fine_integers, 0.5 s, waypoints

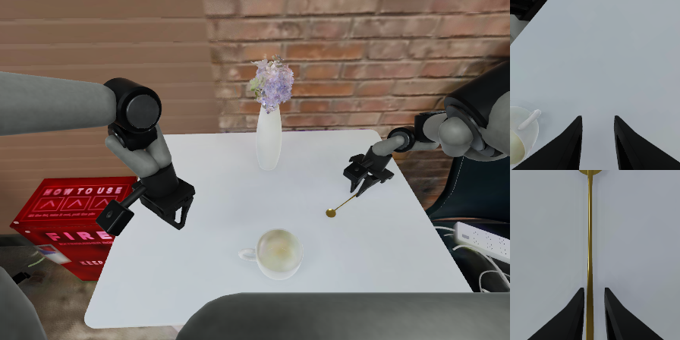R 513 -218 13, -19 25 -95, 79 61 0, 17. L 336 223 141, -14 -6 -99, 61 78 -13, 26. Base. Camera 63 63 567, 69 1 -72, 0 -100 -1
51255,-21833,1304,-12562,-25523,-2040,1652,33611,22292,14092,-9845,-28563,1518,2645,0,0,0

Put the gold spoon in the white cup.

51186,-22007,1209,-12591,-25510,-2056,0,33621,22289,14103,-9850,-28577,1523,2756,0,0,-8
